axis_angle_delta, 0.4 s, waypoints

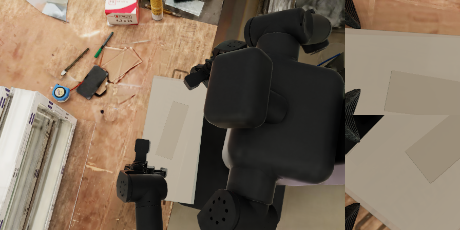R 154 -206 -9, 17 18 -97, 73 -68 1, 95. L 273 152 -7, -4 -24 -97, -99 -12 7, 95. Camera 164 205 1202, 6 -23 -97, -97 -25 0

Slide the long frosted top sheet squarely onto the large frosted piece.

right position: 0.0 0.2 0.1; rotation: 0.78 -0.46 0.43 0.6
left position: -0.8 -0.1 0.3; rotation: -0.46 0.84 -0.29 1.1
